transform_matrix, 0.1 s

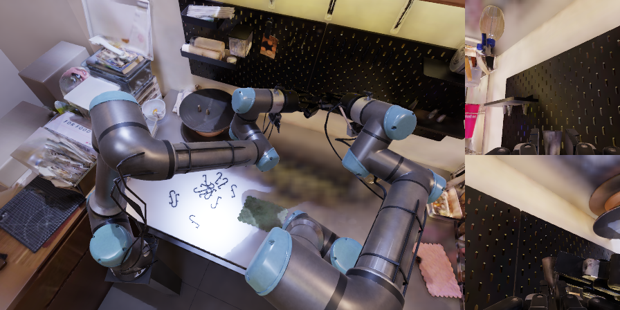R 483 -306 422, 82 31 -49, -36 93 0, 11. L 482 -291 395, 34 -89 -30, 94 35 0, 31. Camera -192 -24 1038, 56 3 -83, 6 -100 0
right matrix: -0.455 -0.357 0.816 0.483 -0.172 0.934 0.313 -0.306 -0.874 0.003 -0.486 0.422; gripper: 0.011
left matrix: -0.104 0.935 0.338 0.482 0.277 0.354 -0.893 -0.291 -0.955 0.001 -0.296 0.395; gripper: 0.031

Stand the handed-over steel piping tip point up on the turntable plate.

right matrix: -0.455 -0.357 0.816 0.483 -0.171 0.934 0.313 -0.307 -0.874 0.003 -0.486 0.422; gripper: 0.000
left matrix: -0.103 0.935 0.338 0.484 0.276 0.353 -0.894 -0.296 -0.956 0.002 -0.295 0.396; gripper: 0.030
